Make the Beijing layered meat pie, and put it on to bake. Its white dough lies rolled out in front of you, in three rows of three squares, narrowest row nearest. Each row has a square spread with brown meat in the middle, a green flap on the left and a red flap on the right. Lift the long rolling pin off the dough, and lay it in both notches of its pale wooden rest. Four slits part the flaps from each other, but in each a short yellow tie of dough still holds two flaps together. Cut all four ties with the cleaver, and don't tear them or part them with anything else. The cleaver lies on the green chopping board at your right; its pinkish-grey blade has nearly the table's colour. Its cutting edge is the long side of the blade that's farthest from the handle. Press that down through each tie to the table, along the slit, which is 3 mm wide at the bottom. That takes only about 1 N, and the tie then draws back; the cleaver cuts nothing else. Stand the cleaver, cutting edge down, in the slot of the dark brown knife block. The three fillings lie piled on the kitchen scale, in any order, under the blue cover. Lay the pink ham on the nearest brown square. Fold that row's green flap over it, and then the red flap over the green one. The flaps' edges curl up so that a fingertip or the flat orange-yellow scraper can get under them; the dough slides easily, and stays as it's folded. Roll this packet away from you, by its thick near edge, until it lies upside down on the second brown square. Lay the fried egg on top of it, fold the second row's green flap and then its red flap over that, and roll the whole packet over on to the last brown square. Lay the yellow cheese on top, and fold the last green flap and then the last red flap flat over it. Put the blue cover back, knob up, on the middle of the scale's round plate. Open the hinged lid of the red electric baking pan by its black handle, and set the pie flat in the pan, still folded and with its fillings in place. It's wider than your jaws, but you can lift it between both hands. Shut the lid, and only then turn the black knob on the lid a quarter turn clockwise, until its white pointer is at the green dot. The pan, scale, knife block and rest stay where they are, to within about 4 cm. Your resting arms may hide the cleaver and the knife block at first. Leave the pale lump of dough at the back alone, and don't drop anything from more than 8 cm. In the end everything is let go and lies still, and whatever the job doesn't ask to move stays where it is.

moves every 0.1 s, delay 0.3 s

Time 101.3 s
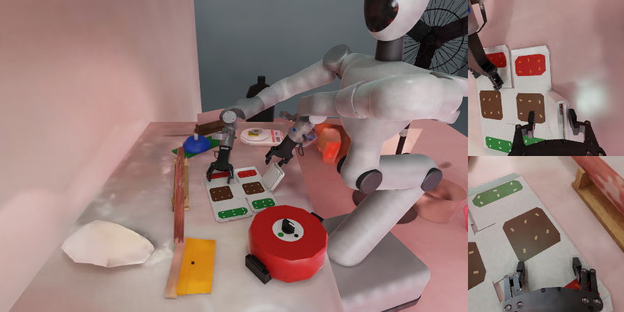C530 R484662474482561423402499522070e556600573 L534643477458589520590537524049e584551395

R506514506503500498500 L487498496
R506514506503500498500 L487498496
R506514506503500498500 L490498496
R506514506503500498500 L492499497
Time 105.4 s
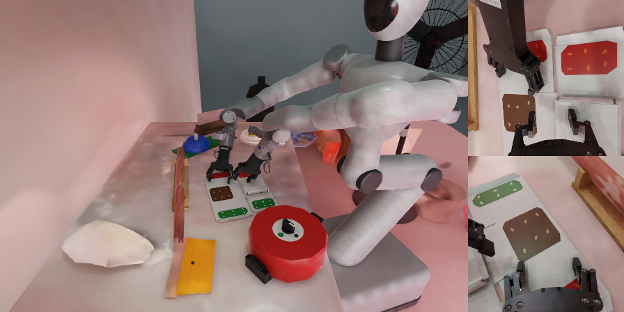C530 R484662474483562423402500522070e556600573 L506655468457588520589538525049e578557402

hold
hold
hold
hold
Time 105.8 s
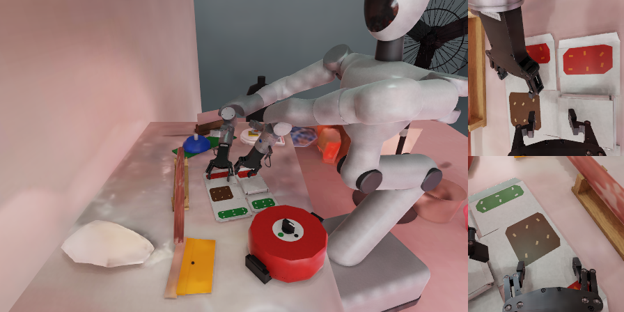C530 R484659473484564425402501522070e555598574 L506650469457588520589538525049e579555401

R505482513 L503487495499503501500
R510465525501500500500 L504473490498506501500
R511471532504501500500 L501477489497509503500
R513485532505501499500 L501491490496511503500
R514491531505501499500 L505500490496511502500
R514494532506502498500 L503499490496511503500e506495492
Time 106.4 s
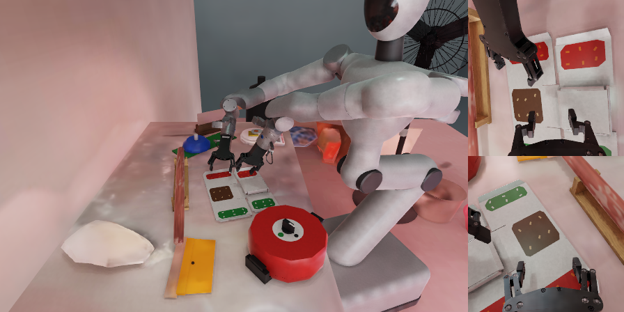C530 R486651480484565426402501522070e557594580 L507644467457588521590539518049e581551398

R515494533506502498500 L504499491497511502500
R515494534506502498500 L504499492497511502500
R509497521504501499500 L502499493498507502500
R509497520504501499500e511495510 L502499494498507501500
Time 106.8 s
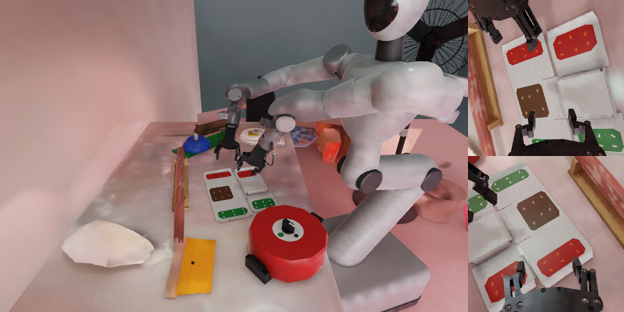C530 R492647493484571432403501524070e562588590 L509643463458588523590543500049e584547396

R513496527505501498500e514490514 L503499493497510502500
R514496533506502498500 L503498490496511503500
R509498521504501499500 L502499493497506501500
R510497521504501499500 L502499494498506501500
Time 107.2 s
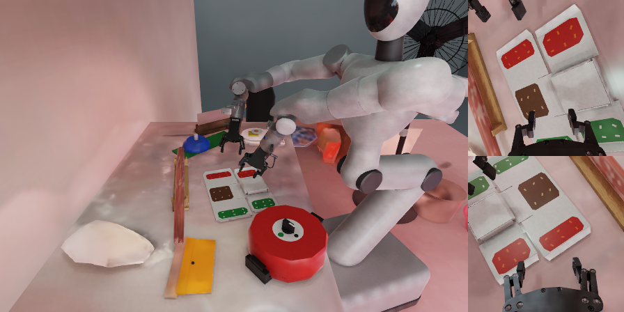C530 R496645503484576437404502526070e567583596 L510643461459588526588545487049e586545395

R514496528505501498500 L503499493497510502500e505501493
R514495534507502498500 L504500490496511502500e507502491
R509497520504501499500 L502500496499506501500
R509496520504501499500 L503500496499507501500
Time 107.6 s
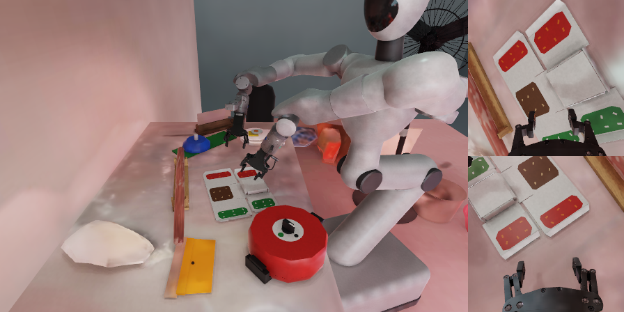C530 R501643514485580443404502528070e572578601 L512643458460588527585546474049e587543393

R514496527505501498500 L504500493497510502500
R515495534506502498500 L504500490496511502500
R509497521504501499500 L502499494498507501500e505504493
R509497521504501499500 L501499493498506502500e505506491
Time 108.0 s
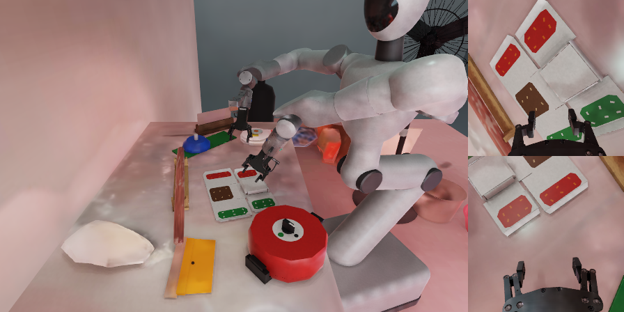C530 R505642524485585449405502530070e577571605 L513643456462588529579547461049e589544391

R513496527505501498500 L503500493498509502500
R515496534507502498500 L505500492497512502500
R510498520504501499500 L502499493497507502500
R510498521504501499500 L501498494498506502500
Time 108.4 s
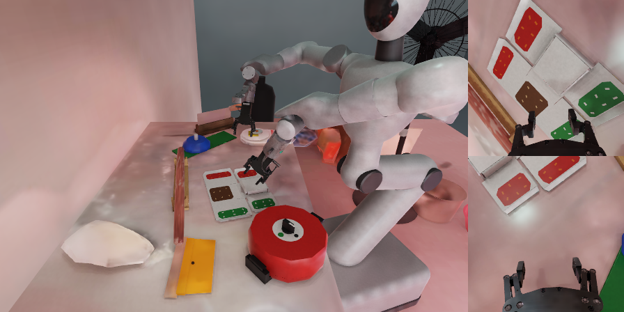C530 R509640535486588455405502533070e583564608 L514643453463588530572548450049e591544389

R514497528505501498500 L503499493497510502500e505506492
R515496534506501498500 L503499491496511502500e506507491
R509498520503501499500 L502500496499506501500
R510501520 L502501495499506501500
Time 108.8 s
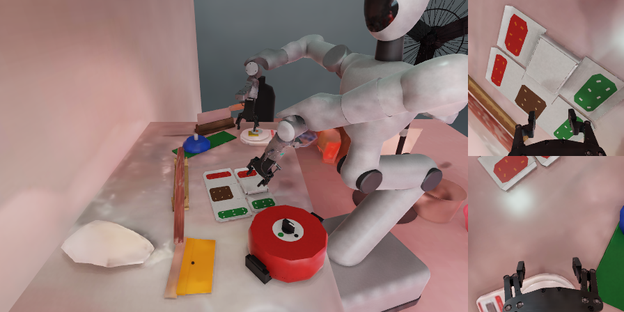C530 R514638546487591462406501535070e589557610 L516643450465588531563547438049e592544388

R514502527501500499500 L504502491497510502500
R515503536503501499500 L505502488496511502500
R509502522e509482497 L502500492498506502500e505506493
R510503521e508484497 L502501492498506502500e506508492
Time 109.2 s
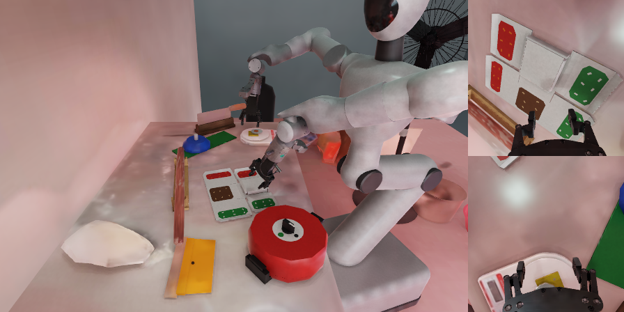C530 R518637556488593465407501535070e595550610 L518643448467589532554546429049e594546385

R511504524 L505504492498508501500
R511503525 L505504492498508501500
R509502520 L503503492499506501500
R507502515 L503502493499504501500
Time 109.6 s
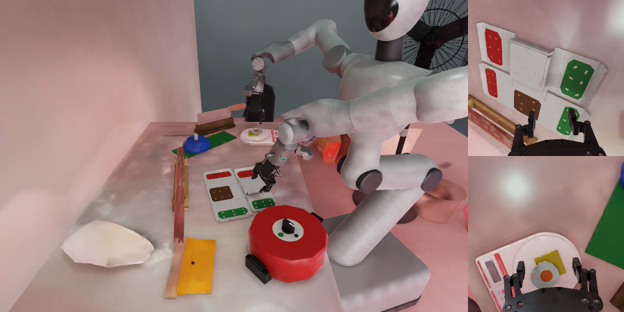C530 R523638566488593466407501536070e600543609 L519644444469589532543544421049e596547383

R504501508 L503503492498505501500e505507494
R502501502 L504504492498506501500e505508494
L503504493499505500500
L503503495499504500500
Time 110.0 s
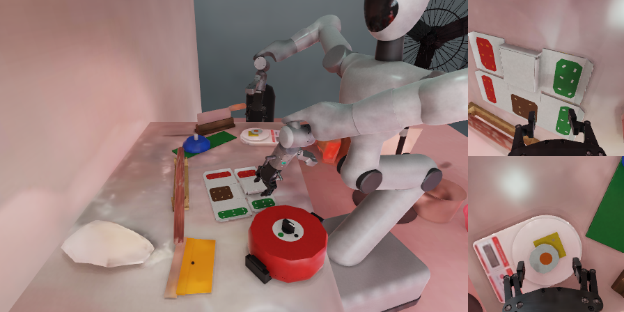C530 R525639573488594467407501536070e603540609 L521645441470590533535542416049e597547381

Re503507502 L503503494499504501500
Re503507503 L503503495499504501500
R499499498 L503503495499504500500
L503503496500503500500
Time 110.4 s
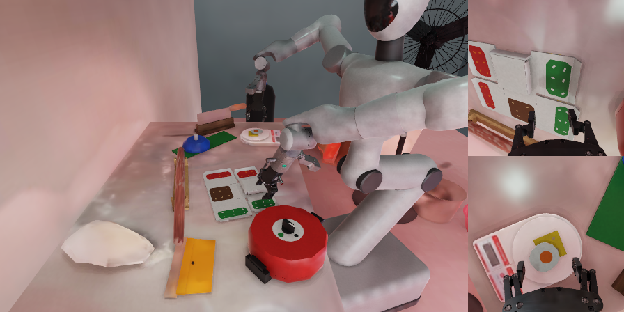C530 R526639574488594467407501536070e603540609 L522647439471590533528541413049e599549380

L502502496e503506496
L501501498e502505497
hold
hold
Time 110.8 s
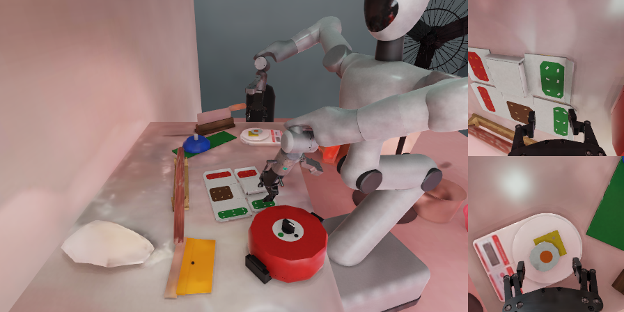C530 R526639574488594467407501536070e604541609 L523648437472590533524540412049e599550379

hold
R502513499500494500500
R504523498501489499500
R505520499501491499500
R503516499500494499500
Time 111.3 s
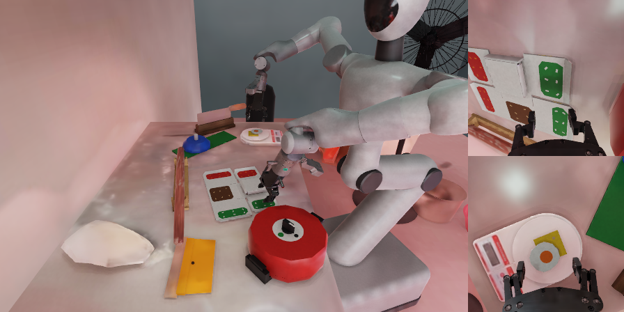C530 R526640574488594467406500535070e604542609 L523648436472590534524540412049e600551378

R502516500501495499500
R502515499501495500500
R501511500500496500500
R501507501
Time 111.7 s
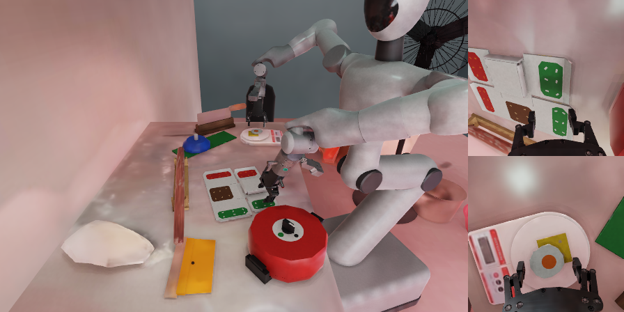C530 R527647573493594467403501523070e600545610 L523648436472590534524540412049e600551378

R501506500
R501507500
R500507501
R500507501
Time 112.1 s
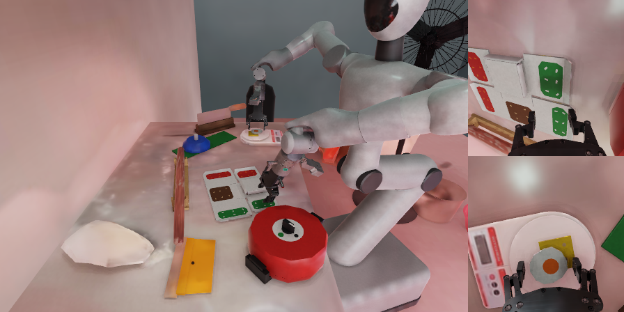C530 R527651573495594467402501519070e598547610 L523648436472590534524540412049e600551379

R500507501
R501505500
R500503500
hold
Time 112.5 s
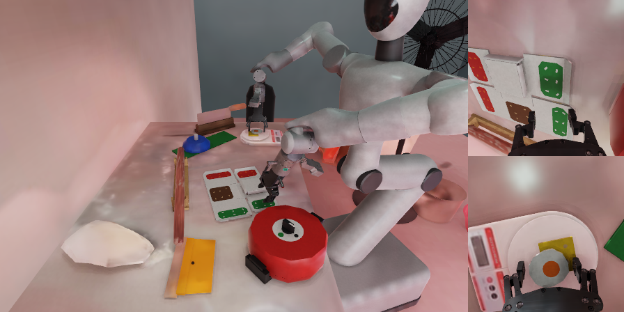C530 R527654573495594467402501519070e597548610 L523648436472590534524540412049e600551379

R500501501500500500479
R500501501500500500479
R502501501500500499486
R503502500500500499491
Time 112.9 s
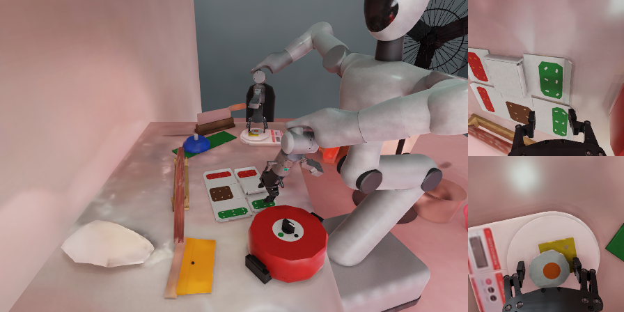C530 R527655573495594467402501519067e596548610 L523648436472590534524540412049e600551379

R503502500500500499491
R502502500500500500492
R502502500
R502502500
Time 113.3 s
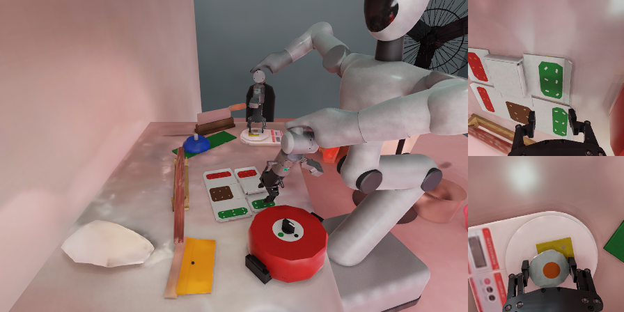C530 R527655573494594467402500519058e596548610 L523648436472590534524540412049e600551379

R502501500
R502501500
R502502500
R502502500
R502502500
R502501500
R502485490500499499490
R501470481
R495474471500497501490
R495488466500494501490
R496496464499493501490
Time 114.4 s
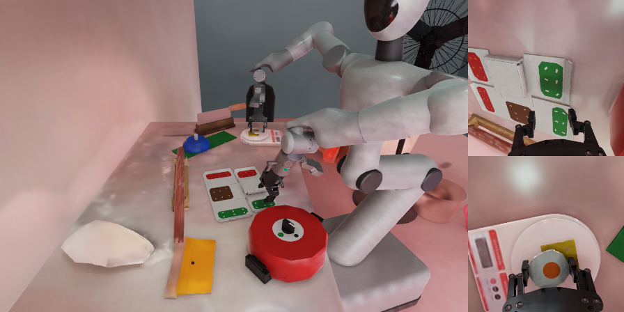C530 R528651570496594467402502518058e597548610 L523648436472590534524540412049e600551379

R496498464499494501490
R496500463500494500490
R497500462500493500490
R497499474499495501490
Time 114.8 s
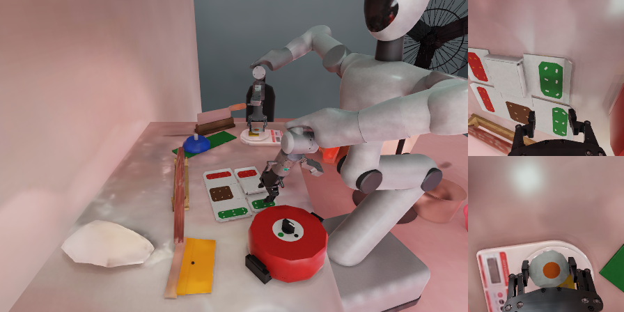C530 R527646557497594467401501511058e594551610 L523648436472590534524540412049e600551379

R497499474499495501490
R496501469500494500490
R497500460499493500490
R497499473499496500490
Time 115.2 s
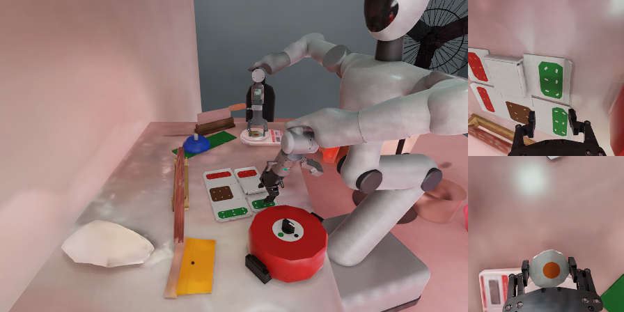C530 R526647545500595467400501503058e588559609 L523648436472590534524540412049e600551379

R497499474499496500490
R496501469500495501490
R497501461499493501490
R498500474499495500490
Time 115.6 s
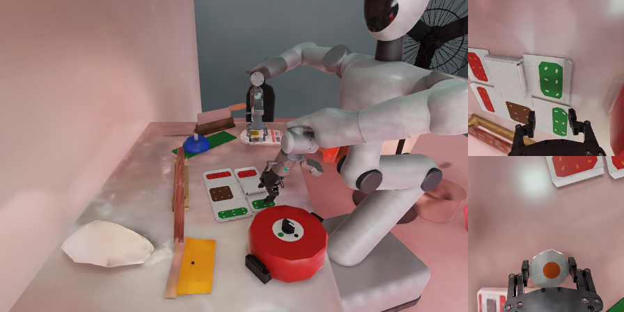C530 R525647533503595468400502495058e581567607 L523648436472590534524540412049e600551379

R497500475499496500490
R496501469500495500490
R497500462499493500490
R497500475499495500490
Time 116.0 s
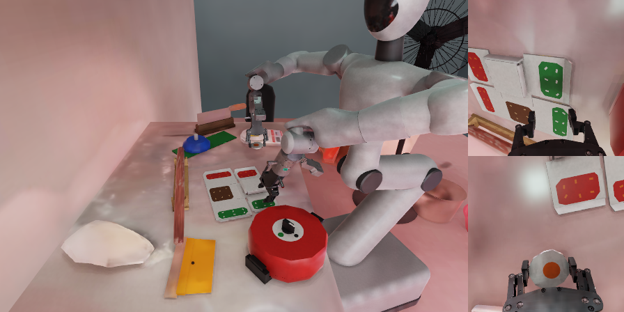C530 R524648521505595468401501488058e573576602 L523648436472590534524540412049e600551379

R497500475499496500490
R497501469500495500490
R498501462500493500490
R497500475500496500490e481496483
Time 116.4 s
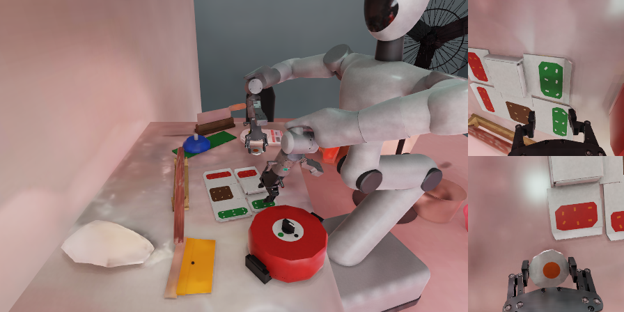C530 R523648509507594468402501480058e565582594 L523648436472590534524540412049e600551379

R497500475499496500490e482492483
R494500471500495501490
R497500463500493500490
R498500476500495500490
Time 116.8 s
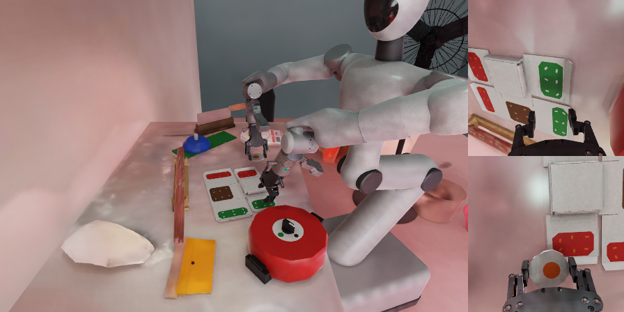C530 R523649497510594468404501473058e557584586 L523648436472590534524540412049e600551379

R497501476500496500490e485492480
R496503469500495500490e482491474
R495502465500494501490
R497501478500496501490
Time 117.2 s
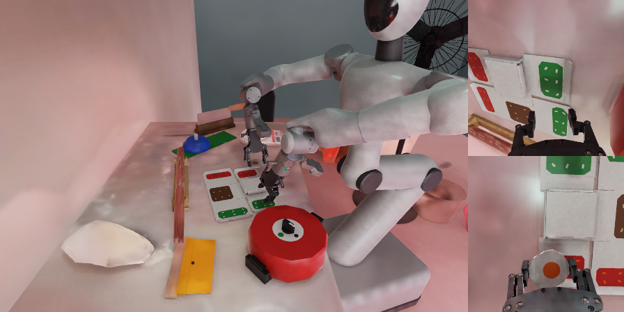C530 R522649485513594469406502466058e550585576 L523648436472590534524540412049e600551379

R498505483
R498509483e492494484
R499509483499499499490e492493484
R496506488
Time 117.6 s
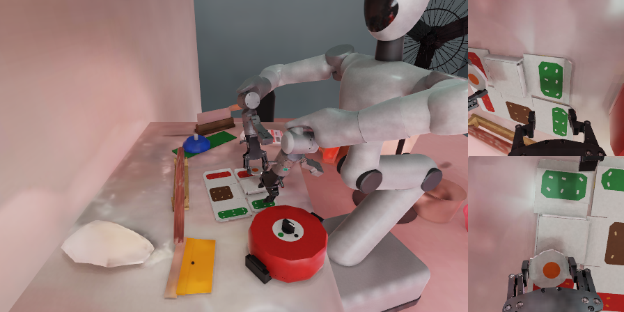C530 R521651475514594470408501460058e544583566 L523648436472590534524540412049e600551379

R497505489
R499503493
R500505496
R500506497e497494495
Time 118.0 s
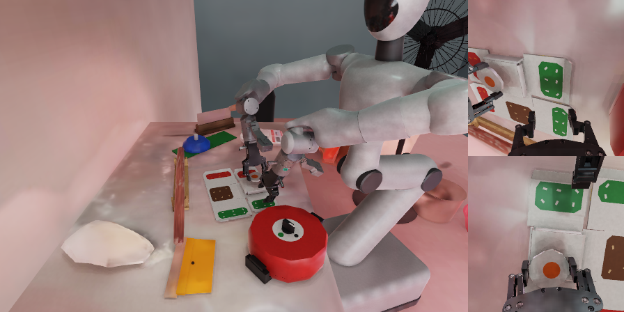C530 R520654468515594470409501459058e542582561 L523648436472590534524540412049e600551379

R500507497e497493495
R497505497
R499505496
R500505496
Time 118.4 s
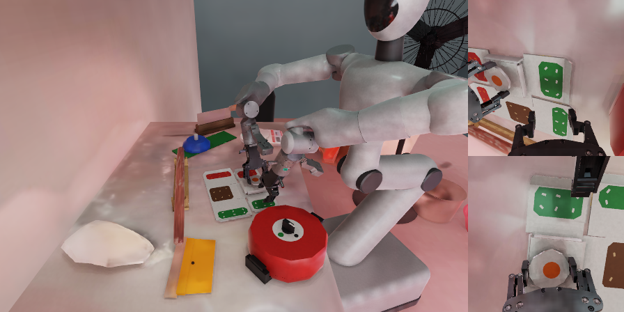C530 R520656466515594470409502459058e541581559 L523648436472590534524540412049e600551379

R500505498
R500503499500499500514
R500502500500499500513e499496499
R501501500500500500510
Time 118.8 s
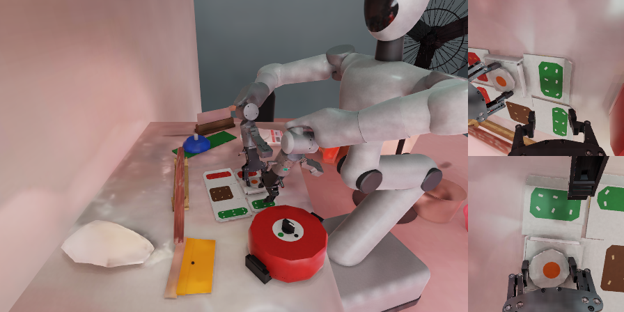C530 R520657465515594470409501459058e541581557 L523648436472590534524540412049e600551379

hold
hold
hold
hold
